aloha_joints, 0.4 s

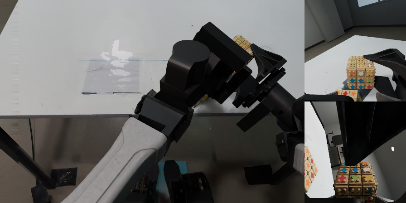R joints -2 112 68 61 -42 -68, 562 -189 183, 74 64 22, -4 -28 96, 62. L joints -34 117 111 -4 8 16, 511 -104 202, 74 -65 -17, -67 -70 -25, 73. Camera 110 48 629, 59 0 -81, -2 -100 -1
[-0.591, 2.040, 1.937, -0.071, 0.132, 0.283, 0.99, -0.035, 1.958, 1.186, 1.069, -0.733, -1.180, 0.84]

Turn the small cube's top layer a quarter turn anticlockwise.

[-0.590, 2.039, 1.945, -0.071, 0.141, 0.286, 0.99, -0.034, 1.951, 1.186, 1.071, -0.726, -1.178, 0.29]
